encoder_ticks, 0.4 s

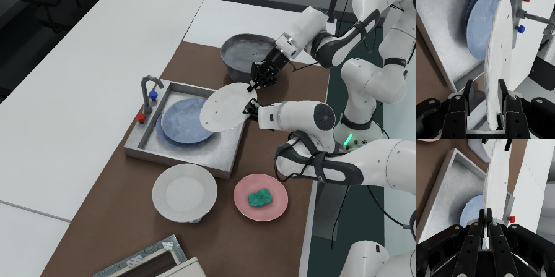R joints 59 -45 -35 -156 -20 163 -83, 433 -162 301, 49 56 -67, 63 30 71, 6. L joints -8 -24 -47 -141 -21 175 -113, 413 -45 295, 62 -47 -63, 69 -4 72, 32. Camera 301 799 1192, 19 -60 -77, -96 -29 0
2714,1533,1646,272,1818,3906,1104,6,1960,1772,1510,439,1812,4038,763,32

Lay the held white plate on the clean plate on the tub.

2712,1530,1646,268,1819,3905,1103,0,1961,1779,1510,444,1817,4037,759,0
